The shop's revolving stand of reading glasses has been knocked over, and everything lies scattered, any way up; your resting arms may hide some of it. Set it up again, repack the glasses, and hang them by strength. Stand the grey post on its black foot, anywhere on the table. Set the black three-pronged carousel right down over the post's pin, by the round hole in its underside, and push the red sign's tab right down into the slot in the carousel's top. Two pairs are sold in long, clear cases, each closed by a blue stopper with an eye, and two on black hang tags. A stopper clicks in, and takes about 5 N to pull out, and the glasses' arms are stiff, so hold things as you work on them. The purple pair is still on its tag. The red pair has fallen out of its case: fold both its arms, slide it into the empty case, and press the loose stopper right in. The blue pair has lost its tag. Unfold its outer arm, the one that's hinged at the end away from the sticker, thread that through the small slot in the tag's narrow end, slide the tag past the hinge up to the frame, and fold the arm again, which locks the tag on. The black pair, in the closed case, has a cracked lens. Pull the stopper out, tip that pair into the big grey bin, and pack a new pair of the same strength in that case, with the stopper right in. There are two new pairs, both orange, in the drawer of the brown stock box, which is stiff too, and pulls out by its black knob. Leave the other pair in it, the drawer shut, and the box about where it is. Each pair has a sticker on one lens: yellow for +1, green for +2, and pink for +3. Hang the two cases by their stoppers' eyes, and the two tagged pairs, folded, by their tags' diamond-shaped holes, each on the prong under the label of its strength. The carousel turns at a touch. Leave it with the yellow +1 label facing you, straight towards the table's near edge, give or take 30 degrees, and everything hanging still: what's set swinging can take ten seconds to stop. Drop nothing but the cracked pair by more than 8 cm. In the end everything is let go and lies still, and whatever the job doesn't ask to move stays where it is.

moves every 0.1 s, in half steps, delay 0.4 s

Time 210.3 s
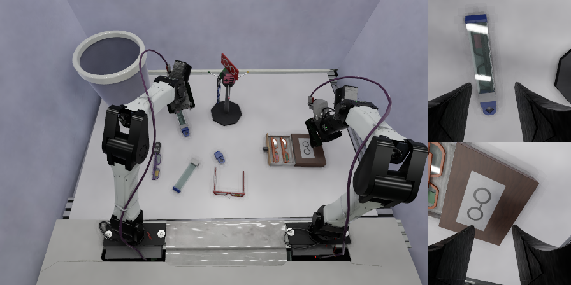C561 R598695362487595530591500542049 L465696403491586550596494527054

L479530493493492513500
L481530493493492511500
L481530493495492510500
L484528495495494510500
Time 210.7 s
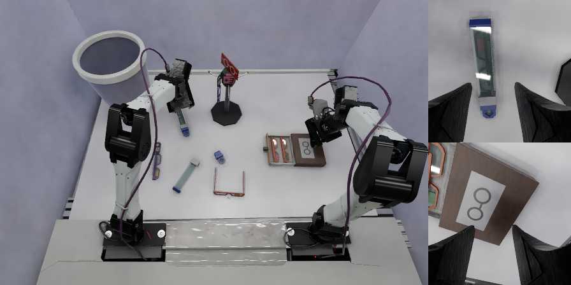C561 R598695362487595530591500542049 L464697404489587548595495531054

L488520495497496508500
L494510496
hold
hold
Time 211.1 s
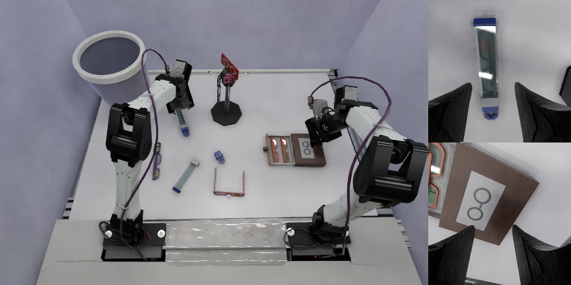C561 R598695362487595530591500542049 L462699403485587546594499533054

hold
hold
hold
hold
